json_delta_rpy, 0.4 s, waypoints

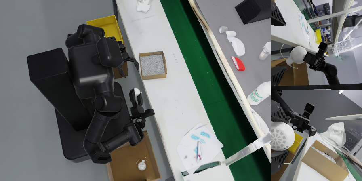R 197 -63 88, 18 98 -11, 54 -19 -82, 65. L 208 62 99, 15 -98 -9, -98 -14 -16, 93. Camera 14 -705 1721, 11 37 -92, 96 -28 0

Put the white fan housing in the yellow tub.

{"right": {"position": {"x": 9.2, "y": 22.5, "z": 8.9}, "rotation": {"roll": 3.0, "pitch": -2.3, "yaw": 2.3}, "grip": 0.37}, "left": {"position": {"x": -3.8, "y": -23.5, "z": 1.8}, "rotation": {"roll": -1.9, "pitch": 0.4, "yaw": -0.7}}}
